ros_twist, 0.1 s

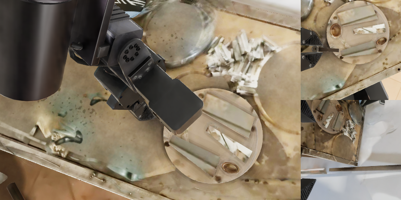R 262 -326 162, 77 23 -60, 28 -96 -1, 103. L 364 -19 66, -5 -13 -99, -90 44 -1, 13. Camera 222 -151 707, 23 21 -95, 35 -93 -12

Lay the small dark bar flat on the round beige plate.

right_twist: {linear: {x: 0.000, y: 0.000, z: 0.000}, angular: {x: 0.00, y: 0.00, z: 0.00}}
right_gripper: {position: 0.103}
left_twist: {linear: {x: -0.003, y: -0.142, z: -0.005}, angular: {x: -0.03, y: 0.08, z: 0.09}}
left_gripper: {position: 0.000}
